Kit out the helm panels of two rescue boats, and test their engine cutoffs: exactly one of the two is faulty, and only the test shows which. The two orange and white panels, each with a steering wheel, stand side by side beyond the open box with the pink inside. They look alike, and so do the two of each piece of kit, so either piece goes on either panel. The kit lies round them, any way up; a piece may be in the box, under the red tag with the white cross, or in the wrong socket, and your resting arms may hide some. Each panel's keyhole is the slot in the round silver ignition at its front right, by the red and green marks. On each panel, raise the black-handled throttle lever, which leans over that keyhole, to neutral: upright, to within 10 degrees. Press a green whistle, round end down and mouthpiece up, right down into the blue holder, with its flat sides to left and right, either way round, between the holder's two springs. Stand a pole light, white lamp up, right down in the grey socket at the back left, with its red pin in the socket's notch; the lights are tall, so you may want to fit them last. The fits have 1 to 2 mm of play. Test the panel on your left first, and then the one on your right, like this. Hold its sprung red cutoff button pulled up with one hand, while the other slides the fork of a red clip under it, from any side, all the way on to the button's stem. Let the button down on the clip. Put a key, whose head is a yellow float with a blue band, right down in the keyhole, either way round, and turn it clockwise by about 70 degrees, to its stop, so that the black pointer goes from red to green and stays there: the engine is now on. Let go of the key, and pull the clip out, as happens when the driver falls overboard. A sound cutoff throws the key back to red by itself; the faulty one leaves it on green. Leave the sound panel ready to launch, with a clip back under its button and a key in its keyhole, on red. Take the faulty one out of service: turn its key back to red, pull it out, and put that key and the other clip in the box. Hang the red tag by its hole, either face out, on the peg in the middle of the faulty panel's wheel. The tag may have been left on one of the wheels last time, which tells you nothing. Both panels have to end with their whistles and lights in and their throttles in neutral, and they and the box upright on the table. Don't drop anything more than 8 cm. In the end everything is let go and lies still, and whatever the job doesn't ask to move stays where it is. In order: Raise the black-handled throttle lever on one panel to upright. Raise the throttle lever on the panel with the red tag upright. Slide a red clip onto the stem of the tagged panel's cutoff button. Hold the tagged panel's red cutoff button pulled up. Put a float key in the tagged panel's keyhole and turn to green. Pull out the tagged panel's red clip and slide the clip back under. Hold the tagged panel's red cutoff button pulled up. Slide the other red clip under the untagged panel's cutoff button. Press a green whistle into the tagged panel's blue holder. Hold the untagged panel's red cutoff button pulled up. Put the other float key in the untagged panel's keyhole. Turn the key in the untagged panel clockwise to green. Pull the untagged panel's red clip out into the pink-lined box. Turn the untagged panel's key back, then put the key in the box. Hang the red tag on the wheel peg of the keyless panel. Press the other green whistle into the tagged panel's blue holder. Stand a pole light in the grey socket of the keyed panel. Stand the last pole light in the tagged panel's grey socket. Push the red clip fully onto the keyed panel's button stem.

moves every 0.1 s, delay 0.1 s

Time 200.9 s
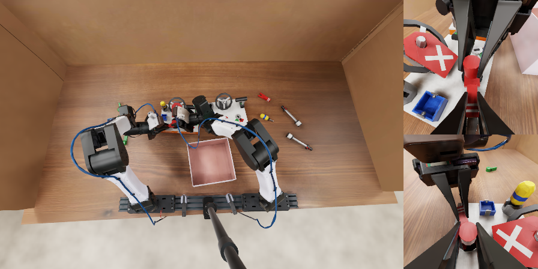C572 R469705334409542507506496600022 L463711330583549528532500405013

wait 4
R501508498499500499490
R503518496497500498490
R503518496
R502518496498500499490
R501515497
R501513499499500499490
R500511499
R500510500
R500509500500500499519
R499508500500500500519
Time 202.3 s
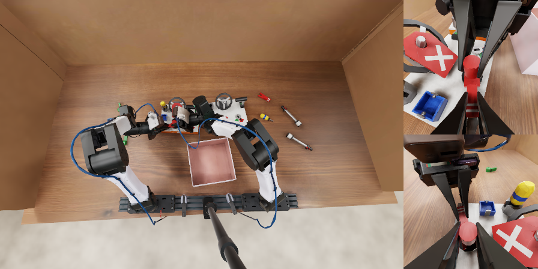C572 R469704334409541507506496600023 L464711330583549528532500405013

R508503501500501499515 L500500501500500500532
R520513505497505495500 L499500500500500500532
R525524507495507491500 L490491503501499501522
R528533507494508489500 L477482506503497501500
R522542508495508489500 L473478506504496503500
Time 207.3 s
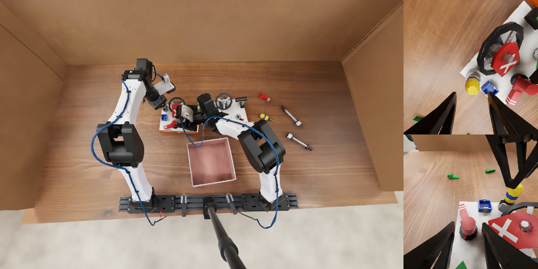C572 R473701333409541507506496600039 L456697355515597519566505425044

L503513502
L503511501
L503510500
L503511500
L504508500
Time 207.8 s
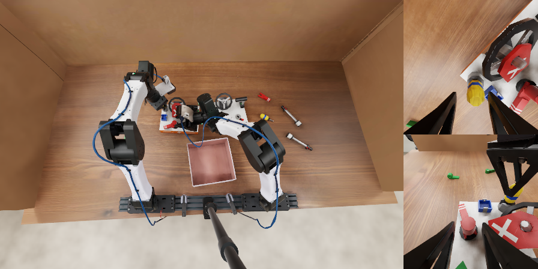C572 R474701333409541507506496600039 L456701356514597519568504427044

L503505499
L503502500
L504501500
L504501500
L503501500
L503501500500501501460
L503501500500501500460
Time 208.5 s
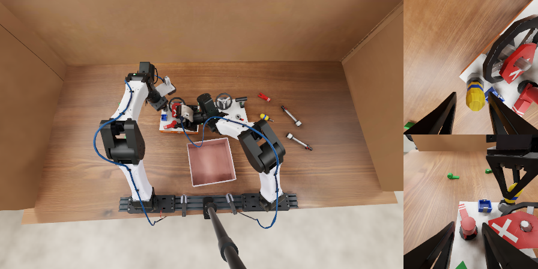C572 R474701333409541507506496600039 L456703356513597518568504427034

L502501500500501500477
L502501500500501500477
L502501500500501500477
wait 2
L502493504501501500490
L502486507503501500490
L502485507503501500490
L502484507
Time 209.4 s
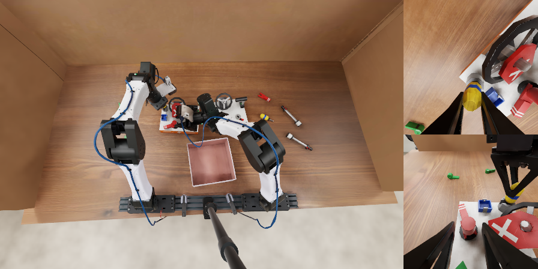C572 R474701333409541507506496600039 L457703356512598518568505427024

L502482506
L502481505502500499490
L502478504
L502476504
L501476504502500499490
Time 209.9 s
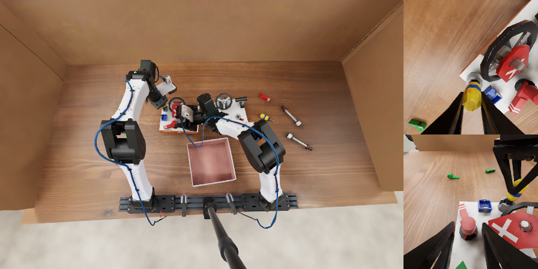C572 R474701333409541507506496600039 L457700356512598517568505426024

L500476503
L500479505
L500484505503500498490
L501485505503500498490
L501486505502500498490
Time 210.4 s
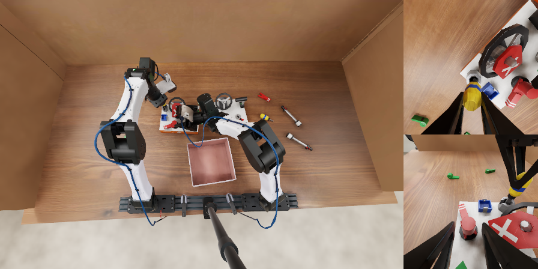C572 R474701333409541507506496600039 L457697355512598516568504426023

L500486505503500498490
L500487505503500498490
L500490503
L500491502
L500493501
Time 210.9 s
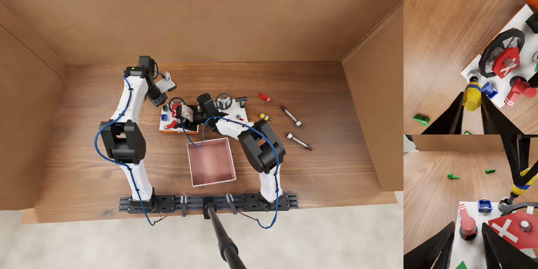C572 R474701333409541507506496600039 L457695356513598517568504426023

L500495501
L499495501
L499496501
L500497500
L500498499
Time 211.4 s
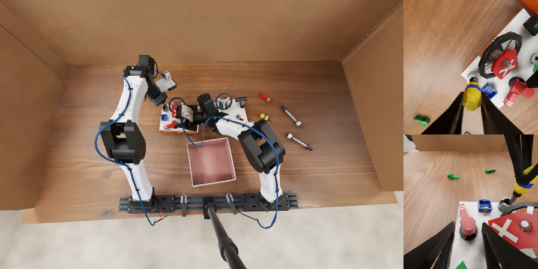C572 R474701333409541507506496600039 L458695356514598517568504426023

L500498500
L499498500
L499498499
L500498500
L500498499
L500498500
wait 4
R507491500500504500500 L500493499500496500490
R513481500501508499500 L501485499500492500490
R523471500501513498500 L502479500501488500490
R530467502501516498500 L502475502503485500490
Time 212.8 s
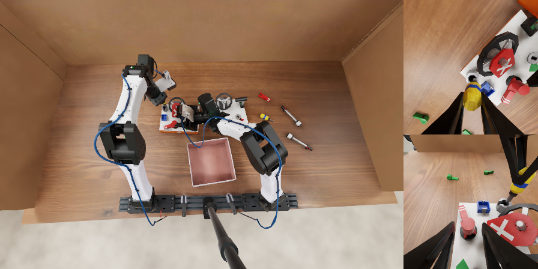C572 R475697333409541510508494599039 L458692355514598517570503428023

R533472503499518497500 L503476501502485501490
R541474504498521496500 L508473497501481501490
R547473505498523495500 L511470495502477502490
R548474507499522496500 L513472494502476502490
R545477509500521497500 L513474494502477502490
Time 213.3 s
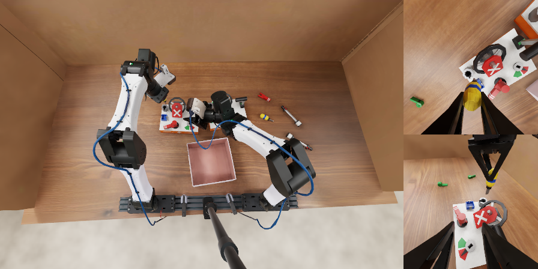C572 R488679334414542531529491595039 L461682353510597521582504443023

R542486507498518497500 L511479494502478501490
R543493506497517496500 L511485493501478502490
R544493507498516497500 L511487492501478502490
R543492507498516497500 L512487492501478502490
R543493507498515497500 L513489492502478502490
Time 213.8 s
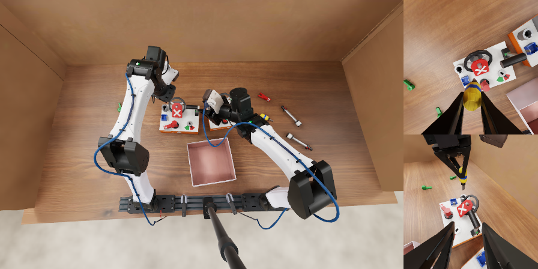C572 R505667338424542549548488587039 L468674350505597524593504463023

R544495507498514497500 L513491492502477502490
R544495508499514497500 L513493491502478502490
R544497508499513497500 L512498489501477502490
R544498508500512498500 L511503489501477503490
R544499509500511498500 L511507488500477503490
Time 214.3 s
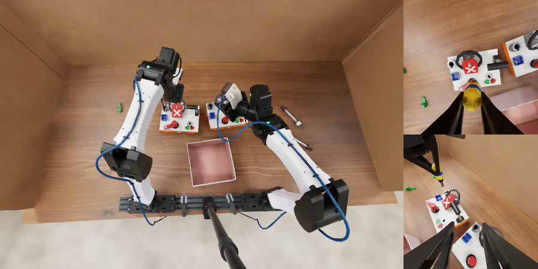C572 R522661341434544561563487577039 L475668346501596528599504485023

R538507507500509497500 L512516485499475503490
R532514505499507497500 L514522484499472503490
R519515501499504498500 L514529485499470503490
R510515498 L514533488501469503490
R503512496 L509541490501469504490
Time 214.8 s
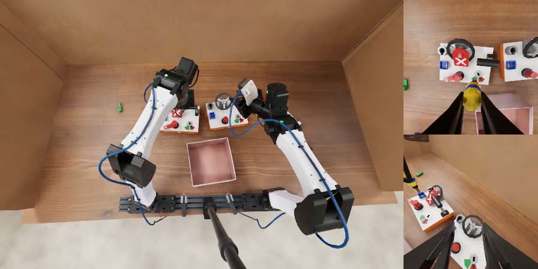C572 R535661345443544569571485569039 L484673340493596526599504512023

R502510496 L505544492501470504490
R501510496 L499535495501476504490
R501510496 L496534497501480504490
R501508497 L495535499501483505490
R501504499 L496537497500485506490
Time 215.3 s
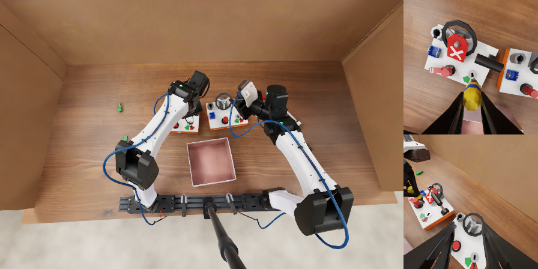C572 R535663344443545569571485569039 L487684338487596525592502539023

L496535497499487506490
L495529498498491506490
L494529498497493507490
L495530498497495507490
L495533498496496507490
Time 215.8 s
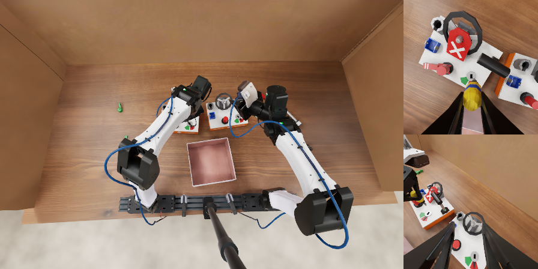C572 R536663344443545569571485569039 L488688337485596525587500549023

L496533497495496508490
L496530497496497508490
L496529496496497508490
L496528496496498508490
L495528497496498508490
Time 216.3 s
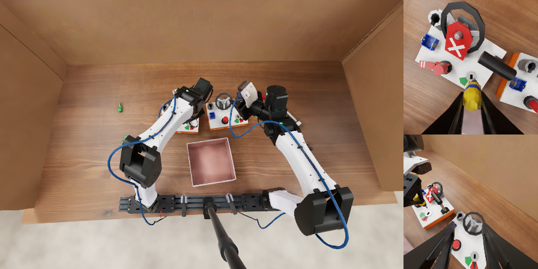C572 R535663344443545568571485569039 L488692337484596523586502551023

L494526497496498507490
L494524497496499507490
L494522498497499507490
L494522498497499507490
L494522498497499507490
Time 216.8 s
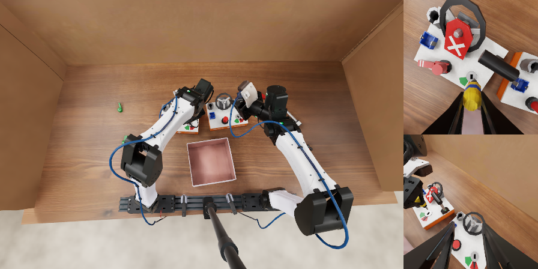C572 R535663344443545568571485569039 L488693337483596522586504551023

L495519497497499506490
L497510499499499504490
L498502500
L499500501
hold
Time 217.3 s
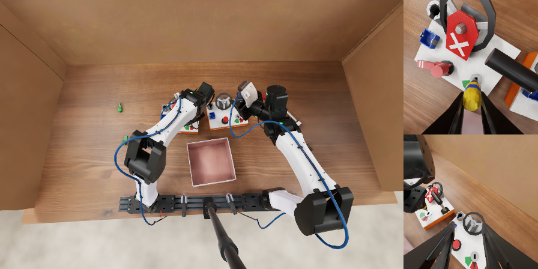C572 R535663344443545568571485569039 L487698336477595520585510552023

hold
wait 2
L501499500500504500490
L501499500500508500490
L501497499501513500490
L501494499501517500490
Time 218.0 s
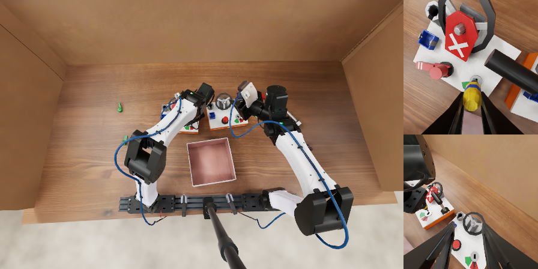C572 R535663344443545568571485569039 L487700336477595520586510550023

L501488499501520500490
L501483500502521499490
L502482500503523499490
L502483499502524499490
L503483498502526499490
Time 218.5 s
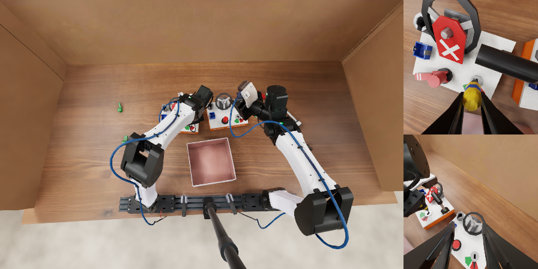C572 R535663344443545568571485569039 L487700336480594526595512530023

L504484498502527498490
L504485498501528498490
L504485498501528498490
L504487499501528498490
L502488499502528498490
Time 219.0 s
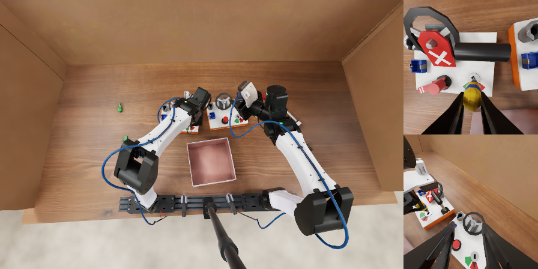C572 R535663344443545568571485569039 L489698335488594532599512500023

L501492500501521498490
L499494499499515498490
L499497500499510498490
L499496501499507498490
L498497501499504498490
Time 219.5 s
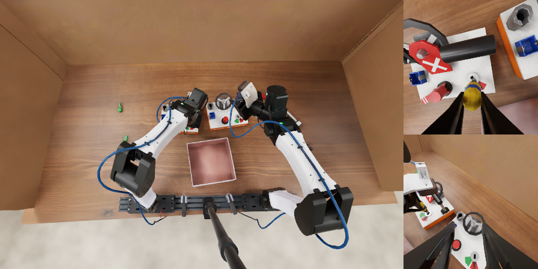C572 R535663344443545568571485569039 L490699335494594533597513480023

L498499502499503498490
L498499502499502497490
L499499501499502497490
L499499501499502497490
L499499501499502497490
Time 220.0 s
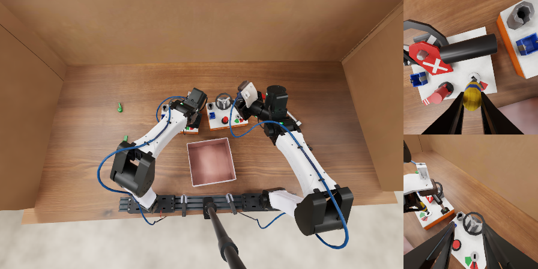C572 R535663344443545568571485569039 L489699335494594533597514478023

L499498501499501497490
L499498501499501497490
L500498501
L501498500
L501497500
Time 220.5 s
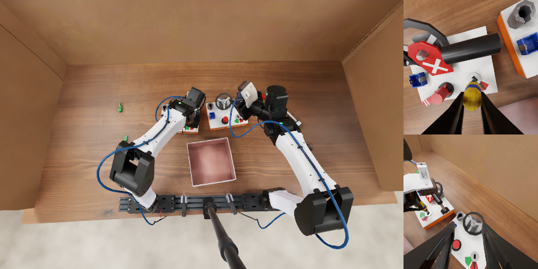C572 R535663344443545568571485569039 L489699335496595532597512477023

L501497500
L500497501
L500497501
L500497501
L499501500499500500490
L498506500498500501490
L498507500
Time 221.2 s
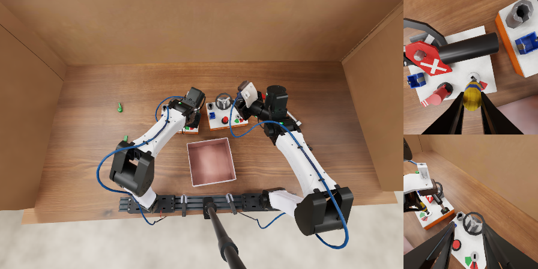C572 R535663344443545568571485569039 L489699335497595531597511477023

L498508500
L498508499
L499509499497500501490
L499510499497500501490
L500510499497500501490
L499511499497500502490
L500511499497500502490
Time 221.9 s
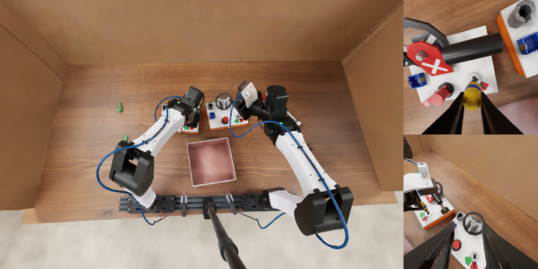C572 R535663344443545568571485569039 L488700335497595531597511477023

L500511499497500502490
L500511499497500502490
L500511499497500502490
L500510499
L500510499
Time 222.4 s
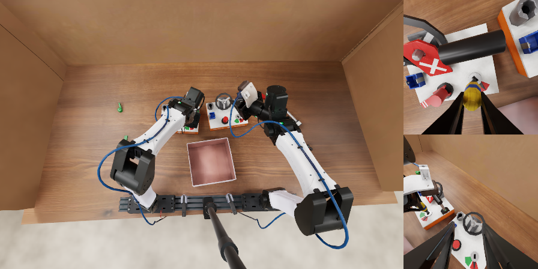C572 R535663344443545568571485569039 L488701335496595530597511477023

L500510499
L500511499499500501490
L500512499
L500513498
L500512498
L500514499497501502490
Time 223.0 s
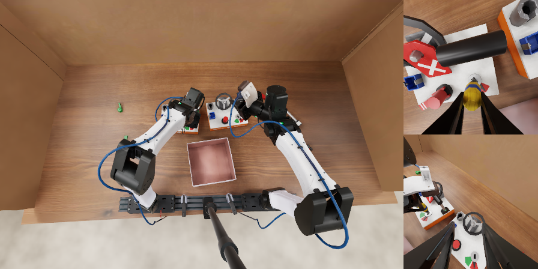C572 R535663344443545568571485569039 L488702335497595531597511477023

L500516498496501502490
L500519498497501502490
L500521498497500502490
L500524497497500502490
L500524496496500503490
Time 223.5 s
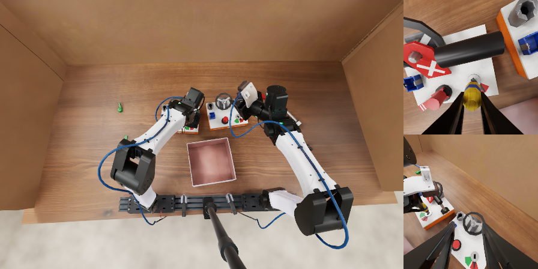C572 R535663344443545568571485569039 L489702336498595531597510476022

L498524495496500504490
L498524495496500504490
L498524495496500504490
L498524495496500504490
L498524495495500504490
L498524495495500504490
L498524496496500504490
L498524495496500504490
L498524495495500504490
L498524495495500504490
L498524495495500504490
L498524495496500504490
L500500500500500500490
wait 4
L500500500
L500501499
L500502499
L500504499
L499505499500500499490
L499507499
L499508499499501499490
